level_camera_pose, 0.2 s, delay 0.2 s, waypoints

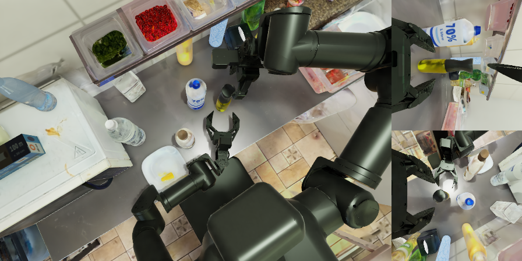R 137 733 293, -16 99 -2, -5 1 100, 79. L 128 910 248, 8 17 98, 100 0 -8, 86. Camera 1006, 0 99 16, 100 0 0
R534683323484599498495501600079 L532727312508517598600500492086

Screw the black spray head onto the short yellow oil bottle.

R534677324483599499495500600079 L532727307510517598600500490085
